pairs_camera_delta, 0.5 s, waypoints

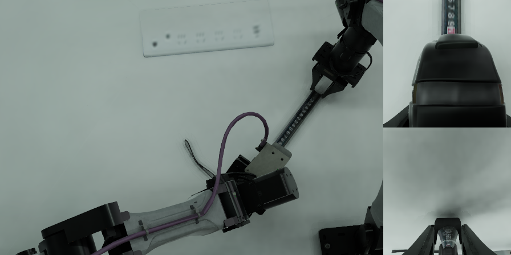R 278 -83 1070, -29 58 76, 79 59 -15, 23. L 134 96 1015, 30 -20 93, 80 58 -14, 48. Camera 1053, 0 -21 -98

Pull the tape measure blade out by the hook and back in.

R: position x=-48 y=+59 z=-14 rotation rx=+1.1 ry=+0.4 rz=-0.5 grip=-6 | L: position x=-1 y=+3 z=+0 rotation rx=+0.0 ry=-0.9 rz=+0.0 grip=-43
